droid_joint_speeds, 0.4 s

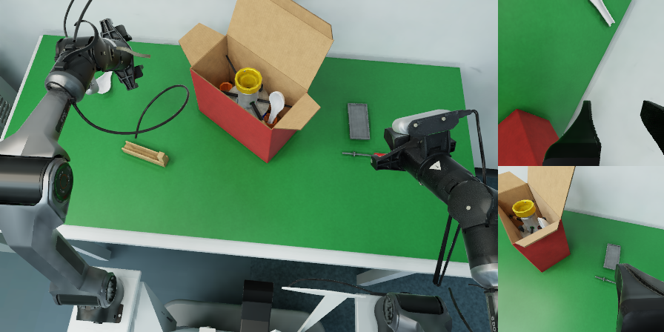R joints 0 56 -44 31 33 -38, 296 -243 252, 77 27 -58, 32 -95 0, 0. L joints 2 105 -85 -6 32 -107, 505 300 174, 65 -4 -76, 72 36 60, 58. Camera -30 1 861, 38 2 -93, 7 -100 0

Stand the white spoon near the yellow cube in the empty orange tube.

[0.00, 0.00, 0.00, 0.00, 0.00, 0.00, 1.00, 0.08, 0.03, 0.06, -0.10, -0.08, -0.11, 0.42]
